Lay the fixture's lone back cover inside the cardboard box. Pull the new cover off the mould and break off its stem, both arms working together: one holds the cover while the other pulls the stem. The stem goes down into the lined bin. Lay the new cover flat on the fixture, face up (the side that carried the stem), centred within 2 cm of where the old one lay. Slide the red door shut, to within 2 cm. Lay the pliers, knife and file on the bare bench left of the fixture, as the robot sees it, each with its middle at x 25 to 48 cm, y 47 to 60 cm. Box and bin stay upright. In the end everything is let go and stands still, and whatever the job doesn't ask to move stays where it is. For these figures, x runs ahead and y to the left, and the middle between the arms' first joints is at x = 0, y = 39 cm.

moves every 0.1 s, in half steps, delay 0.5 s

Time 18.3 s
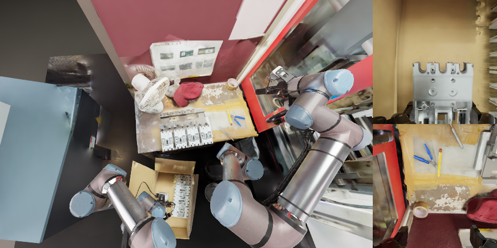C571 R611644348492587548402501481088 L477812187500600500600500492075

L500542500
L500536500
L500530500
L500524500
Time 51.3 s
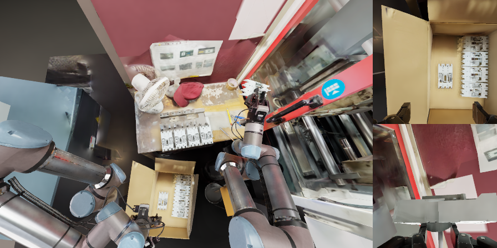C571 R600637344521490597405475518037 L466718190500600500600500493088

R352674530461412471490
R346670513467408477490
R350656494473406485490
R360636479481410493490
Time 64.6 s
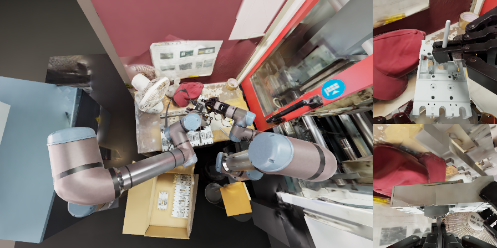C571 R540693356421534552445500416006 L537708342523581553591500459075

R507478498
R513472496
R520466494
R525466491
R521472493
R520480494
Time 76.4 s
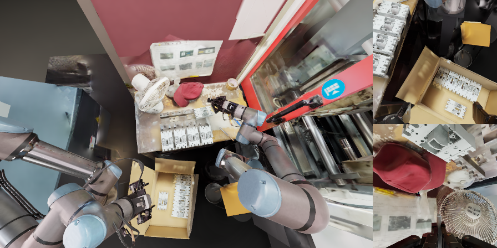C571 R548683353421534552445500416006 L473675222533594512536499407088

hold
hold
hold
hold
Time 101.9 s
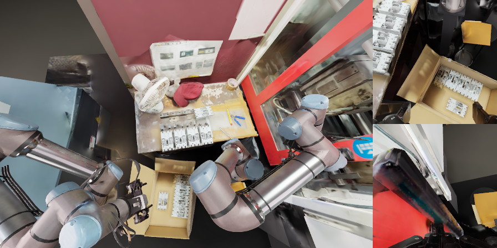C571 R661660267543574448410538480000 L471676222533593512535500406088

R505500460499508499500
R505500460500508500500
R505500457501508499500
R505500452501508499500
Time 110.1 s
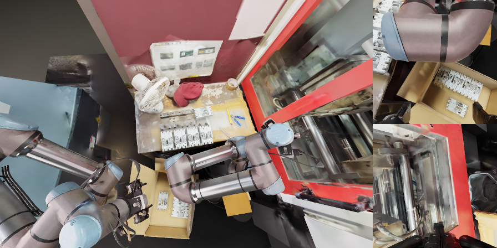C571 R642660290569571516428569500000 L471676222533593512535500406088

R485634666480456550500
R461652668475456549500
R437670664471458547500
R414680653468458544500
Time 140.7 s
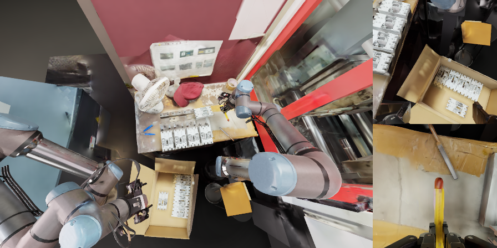C571 R586720351500600500406500465012 L471676222533593512535500406088

R470468474500490500490
R486484486
R493492493
R497496497
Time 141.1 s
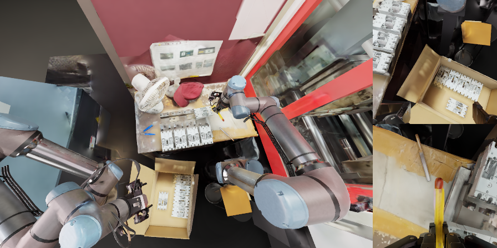C571 R568704342500600499414500449012 L471676222533593512535500406088

hold
hold
hold
R492500503500498500490
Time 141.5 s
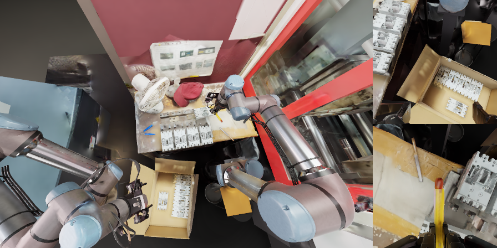C571 R562699338500600499417500444012 L471676222533593512535500406088

R463498509500488500490
R420496514500474500490
R365494517500456500490
R304494514500438500490
R247498498500422500490
R288502493500436500490
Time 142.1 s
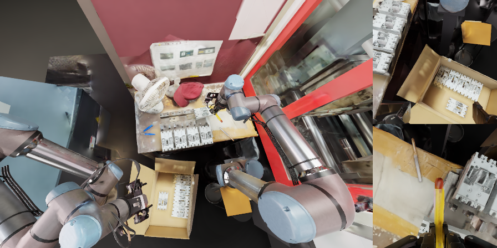C571 R562698338500600499418500443012 L471676222533593512535500406088

R250510468500428500490
R219522434501422501490
R270520439501436501490
R237530404501428501490
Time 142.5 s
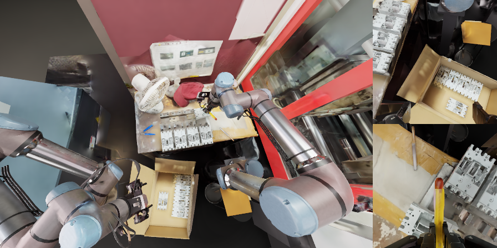C571 R548697340500600499428500431012 L471676222533593512535500406088

R306526422500446500490
R274536383500438500490
R255548347500430500490
R301542369500444500490
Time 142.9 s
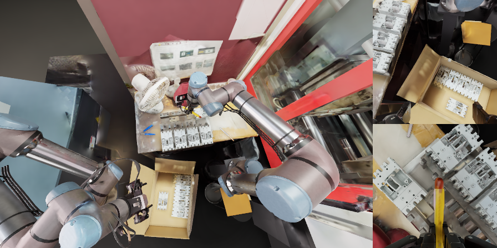C571 R518698337500600499452500412012 L471676222533593512535500406088

R295550341500440500490
R309552330500442500490
R356542364500456500490
R372542368500460500490
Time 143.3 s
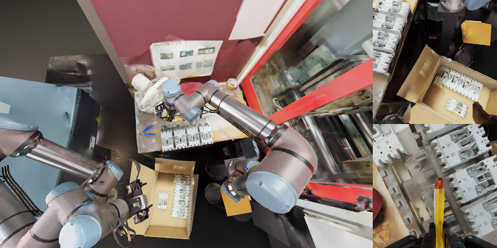C571 R490701326500600500477500403012 L471676222533593512535500406088

R406534396500470500490
R436526428500480500490
R461518454500486500490
R478510476500492500490
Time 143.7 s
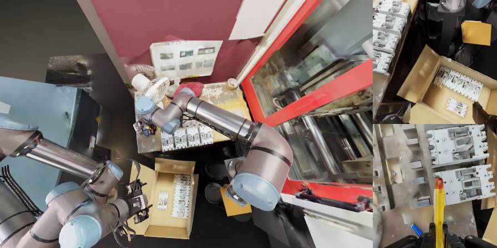C571 R465706308500600500502500400012 L471676222533593512535500406088

R488506489
R494504494
R496504499
R500504500
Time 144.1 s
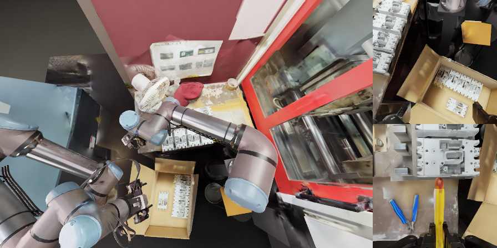C571 R452710295500600500516500401012 L471676222533593512535500406088

hold
hold
hold
R496542513
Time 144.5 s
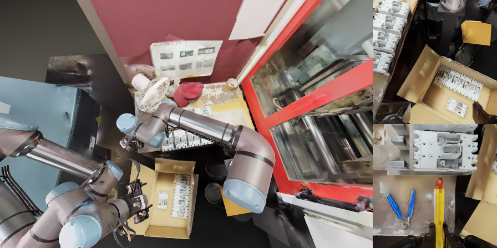C571 R450711292500600500518500402012 L471676222533593512535500406088

R489634534
R488720553
R491700547
R499694541
R503632525
R505584515
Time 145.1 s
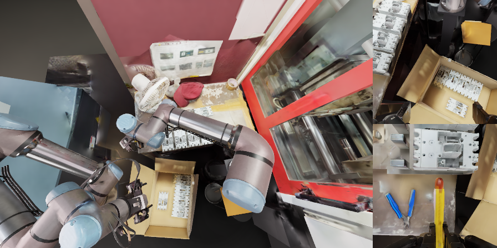C571 R450713293500600500518500402012 L471676222533593512535500406088

R503546508
R501522504
R500508503
hold
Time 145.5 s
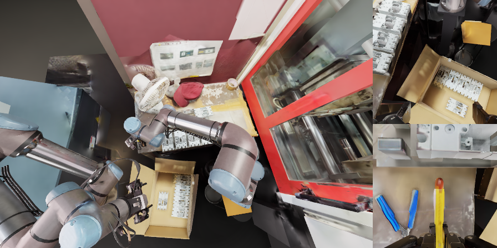C571 R449736298500600500518500402012 L471676222533593512535500406088

R500494500
R500492500
R499492499
R499492499
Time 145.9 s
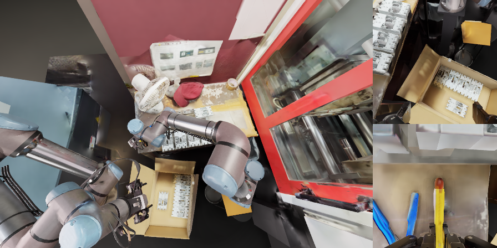C571 R449744300500600500518500402012 L471676222533593512535500406088

R499492499
R497492500
R499496499
hold
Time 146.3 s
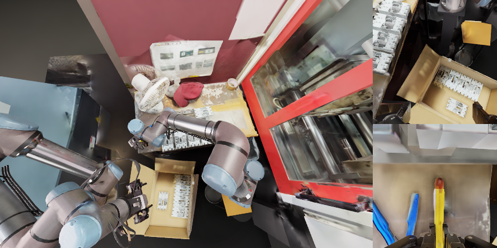C571 R449745300500600500518500402012 L471676222533593512535500406088

hold
hold
R500508500
R500512500
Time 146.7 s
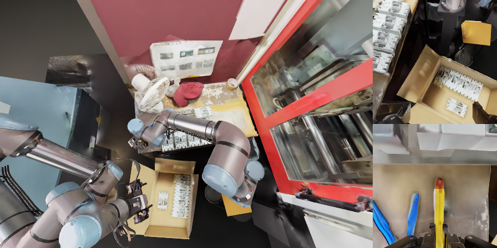C571 R449744300500600500518500402012 L471676222533593512535500406088

R501514501
R503518500
R503522500
R503522500
R503520500
R503516500500500500514
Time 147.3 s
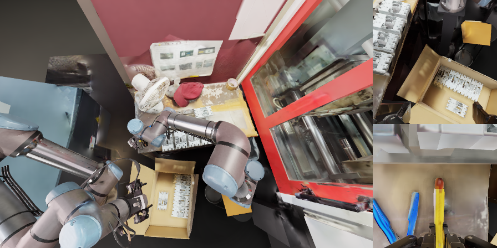C571 R449744300500600500518500402012 L471676222533593512535500406088

R503512500500500500513
R503510500499500499513
R503508500499500499513
R503508500499500499509
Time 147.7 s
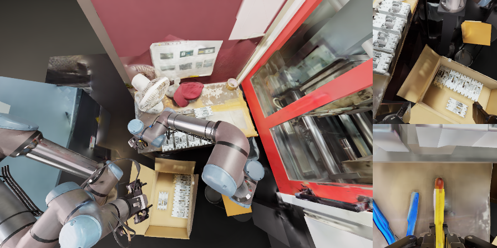C571 R449745300500600500518500402012 L471676222533593512535500406087

R503506500
R503504500
hold
hold
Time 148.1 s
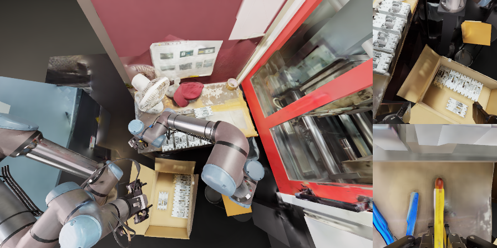C571 R449746300499600500518500402021 L471676222533593512535500406088

hold
hold
hold
R500486500
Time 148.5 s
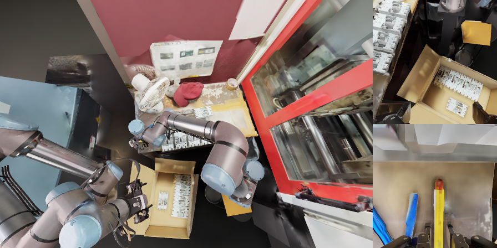C571 R449747300500600500518500402025 L471676222533593512535500406087

R500474500
R499470501
R496470501
R496478501
R496486501
R496490501
R496492501
R496492501
R496492501
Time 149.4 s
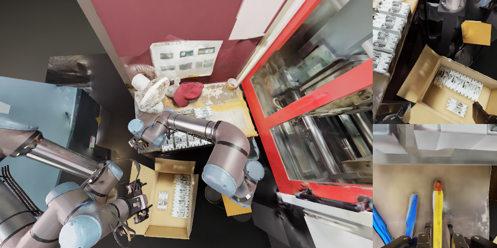C571 R450745300501600499518499402025 L471676222533593512535500406088

R499494501
hold
hold
hold
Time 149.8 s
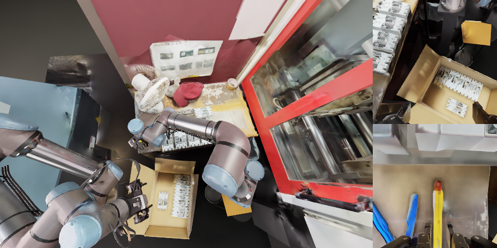C571 R449744300501600499518499402025 L471676222533593512535500406087

hold
hold
hold
R498462493
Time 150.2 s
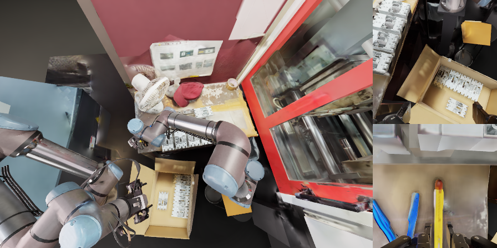C571 R449743300500600500518500402025 L471676222533593512535500406087

R500374475501502499500
R508286452
R506302456
R513306454
R512368467
R508414477
R505452486
R501476493
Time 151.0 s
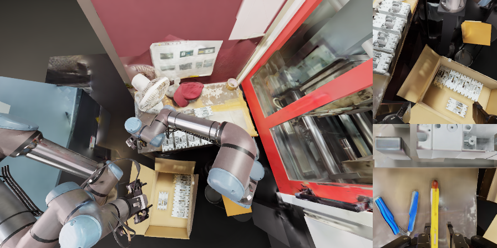C571 R449732298500600500518500402025 L471676222533593512535500406087

R501488496
R499494499
R500496500
hold
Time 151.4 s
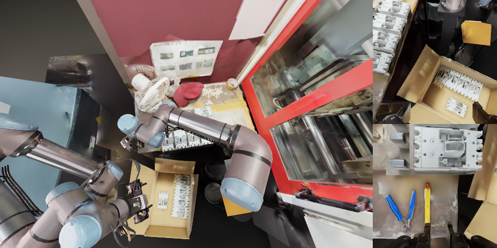C571 R450713293501600500517500402025 L471676222533593512535500406087

hold
hold
R509500511499502499500
R533496540499508499500
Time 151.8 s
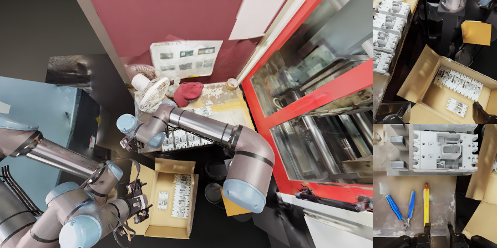C571 R451711293501600500517500402025 L471676222533593512535500406087

R576492582500516497500
R631488629500524497500
R690488669501534496500
R664490641501528496500
R709490655501536496500
R755494657500542494500
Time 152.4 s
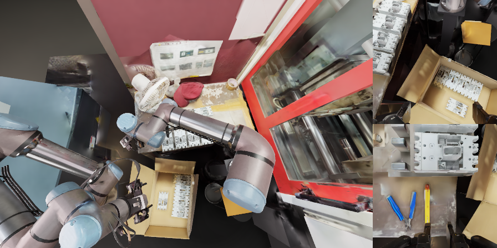C571 R452711294501600500516500401025 L471676222533593512535500406087

R714498623501534496500
R764502621500542494500
R700504581500532494500
R749512576500540494500
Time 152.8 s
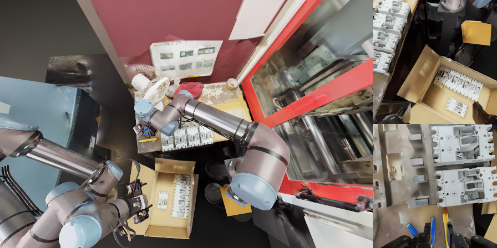C571 R470709311502600500505500400025 L471676222533593512535500406087

R792520560498548493500
R744520544500540494500
R778530520498546493500
R701526505499534496500
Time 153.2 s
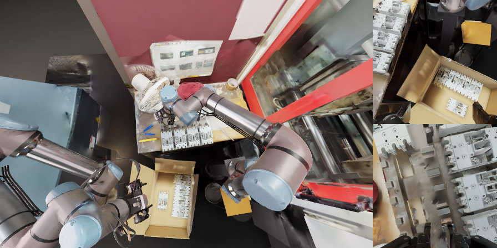C571 R497708328504600500489501401025 L471676222533593512535500406087

R730536483497540494500
R744548457497546494500
R697542460497538494500
R704552438497542494500
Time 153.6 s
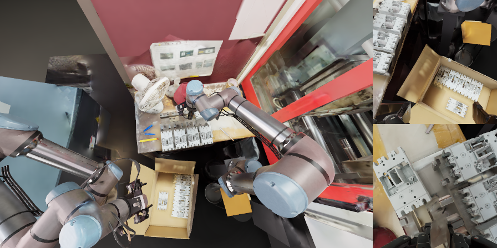C571 R528709337507600499472501404025 L471676222533593512535500406087

R692560421497542494500
R686566407496544496500
R665568404496542496500
R633562408496536496500
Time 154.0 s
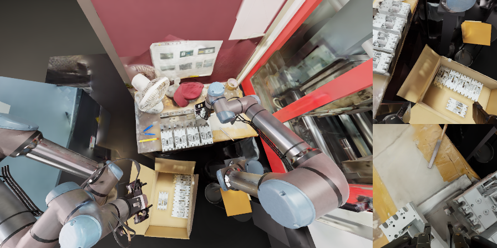C571 R556713336509600497456501410025 L471676222533593512535500406087

R593548429497526497500
R559534451499516499500
R532520470499510499500
R515512484
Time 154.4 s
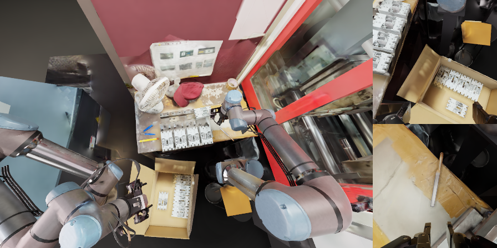C571 R580719328510599494441501419025 L471676222533593512535500406087

R508508491
R504504496
R503504497
hold
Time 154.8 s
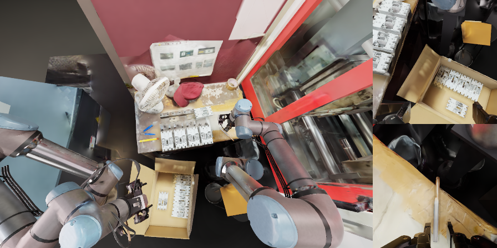C571 R593725319511599492432501427025 L471676222533593512535500406087

hold
hold
hold
hold
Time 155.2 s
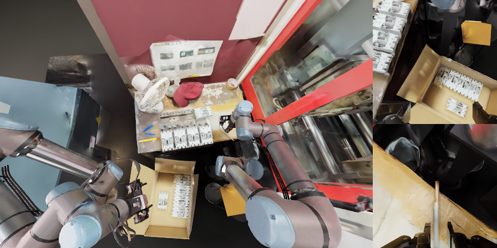C571 R594726317511599492431501428025 L471676222533593512535500406087

R506508494500500500526
R511516488500498500526
R517524483500498500526
R522528480500498500526
R524532478500498500514
R525532477
R524530478
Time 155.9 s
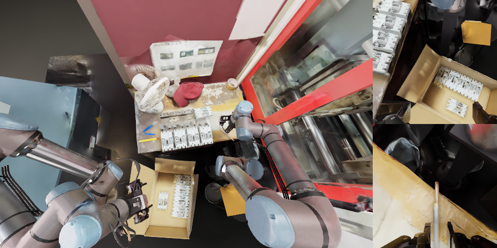C571 R595727317511599491430501428025 L471676222533593512535500406087

R524530478
R524530478
R525532477
R525532477
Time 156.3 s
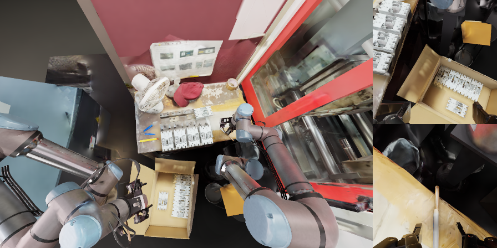C571 R597730315511599491431501428051 L471676222533593512535500406087

R525534477
R525534477
R524530478
R517532483
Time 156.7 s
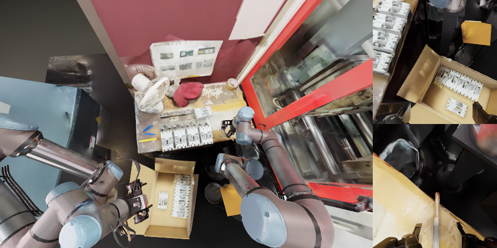C571 R600734312511599491431501428051 L471676222533593512535500406087

R511534488
R506536494
R503528497
R501524499
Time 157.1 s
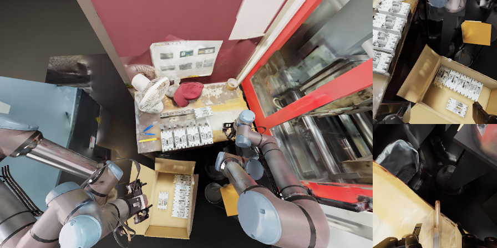C571 R603738309511599491431501428051 L471676222533593512535500406087

R500522500
R500516500500498500460
R500510500500498500460
R500506500500498500460
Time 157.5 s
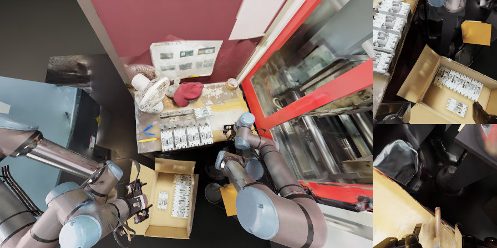C571 R605742308511599491431501428051 L471676222533593512535500406087

hold
R500502500500500500462
R500500500500500500477
R500500500500500500490
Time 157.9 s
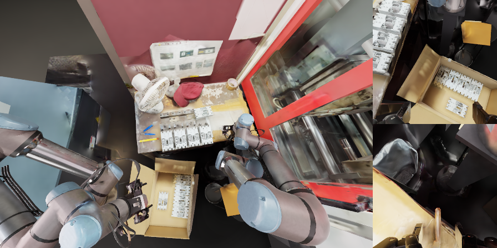C571 R605744307511599491431501427051 L471676222533593512535500406087

R500500500500500500490
R500500500500500500494
R500500500500500500495
R500500500500500500495
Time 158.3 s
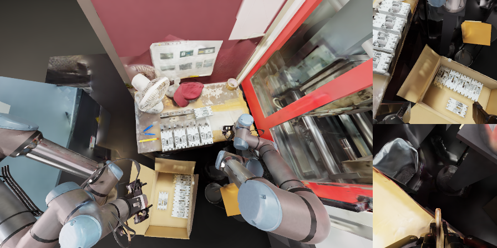C571 R605745307511599491432501427010 L471676222533593512535500406087

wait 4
R500488500
R500476500
R500464500
R500454503
R500450503
R500452503
R501462501
